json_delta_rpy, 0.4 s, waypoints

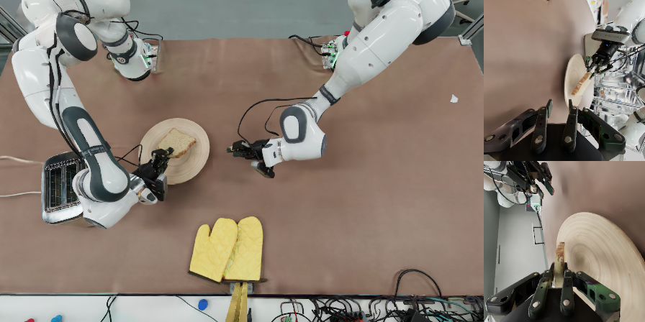R 495 -270 104, -81 39 -45, 40 -19 -90, 19. L 489 -25 97, -16 -84 -52, -7 -52 85, 36. Camera 827 29 938, -33 -2 -94, 0 100 -2

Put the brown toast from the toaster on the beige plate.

{"right": {"position": {"x": -2.0, "y": -1.0, "z": 0.9}, "rotation": {"roll": -0.3, "pitch": 0.0, "yaw": 0.0}, "grip": 0.22}, "left": {"position": {"x": 4.3, "y": -23.0, "z": -11.1}, "rotation": {"roll": -2.7, "pitch": -0.3, "yaw": 0.9}}}
